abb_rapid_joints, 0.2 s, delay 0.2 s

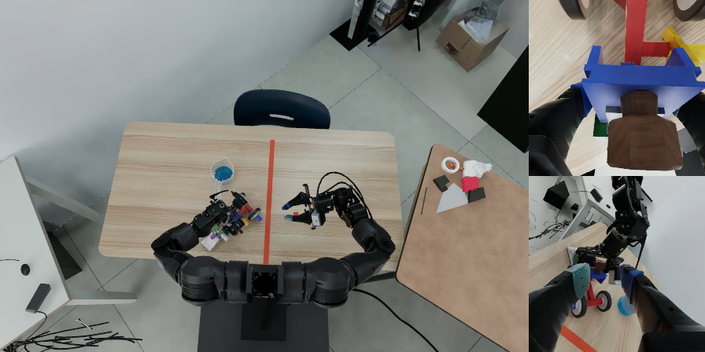R joints 40 50 -65 71 -24 22 82, 227 -66 253, -23 97 -8, 71 23 67, 27. L joints -31 -40 66 84 -47 0 62, 244 139 58, 8 -7 -99, -70 -72 0, 60. Camera -41 -6 1324, 35 1 -94, 2 -100 -1
T_ROB_R: MoveAbsJ [39.7,49.9,-65.2,70.7,-24.0,22.0,81.5], vmax, fine, tool0;
T_ROB_R: g_MoveTo 26.7;
T_ROB_L: MoveAbsJ [-31.2,-39.5,66.3,84.2,-46.7,0.2,61.7], vmax, fine, tool0;
T_ROB_L: g_MoveTo 59.8;

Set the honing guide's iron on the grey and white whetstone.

T_ROB_R: g_MoveTo 26.6;
T_ROB_L: MoveAbsJ [-31.5,-40.0,66.2,84.2,-46.7,0.6,61.7], vmax, fine, tool0;
T_ROB_L: g_MoveTo 49.1;
